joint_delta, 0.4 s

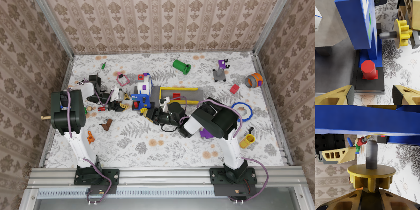R joints 45 121 43 64 -25 77, 287 85 53, 31 92 -24, 2 -26 -97, 14. L joints 5 113 68 -44 60 97, 351 184 68, 5 -87 -50, -99 0 -11, 38. Camera -158 1 948, 49 3 -87, 0 -100 -3

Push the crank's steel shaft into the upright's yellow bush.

R501499498501511502486
